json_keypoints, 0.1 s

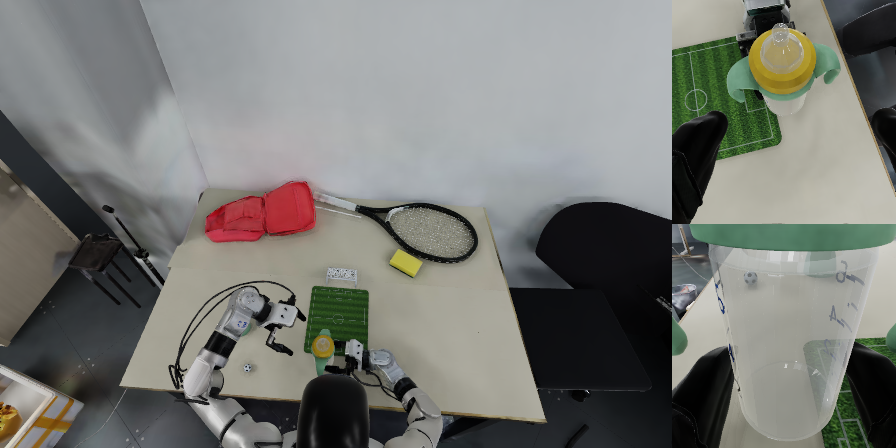R 265 35 42, 4 100 -9, 100 -4 -2, 59. L 274 112 180, -16 -69 -70, -97 24 -2, 81. Camera -45 6 1042, 63 2 -78, 6 -100 2
{"right": {"points": [259.9, -84.6, 52.4, 225.6, 36.6, 43.1, 304.4, 33.1, 41.2]}, "left": {"points": [293.5, 195.7, 264.2, 225.2, 124.7, 179.0, 323.3, 100.2, 180.8]}}

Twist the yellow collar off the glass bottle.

{"right": {"points": [271.1, -115.4, 55.9, 244.7, 3.0, 49.1, 282.5, 5.3, 48.5]}, "left": {"points": [306.9, 156.8, 265.4, 229.4, 98.2, 178.6, 323.5, 61.3, 178.4]}}
